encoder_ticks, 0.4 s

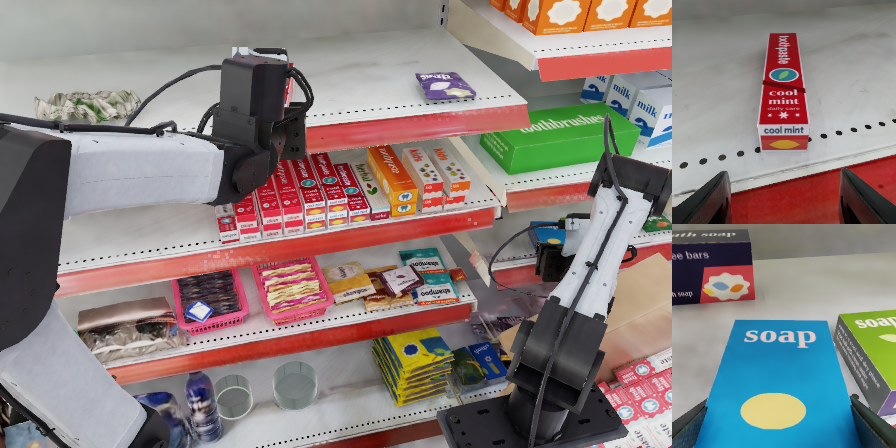R joints -48 164 65 81 -33 -10, 406 -538 -124, 94 -23 -25, -23 -97 0, 61. L joints -39 79 50 12 -24 -8, 379 10 242, 93 -23 -27, -24 -97 0, 55. Camera -304 86 605, 76 -19 -63, -24 -97 0
1507,3909,2788,2969,1676,1937,61,1602,2952,2622,2180,1773,1962,55

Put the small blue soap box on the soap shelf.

1510,3921,2807,2964,1666,1943,56,1603,2954,2622,2183,1774,1964,55
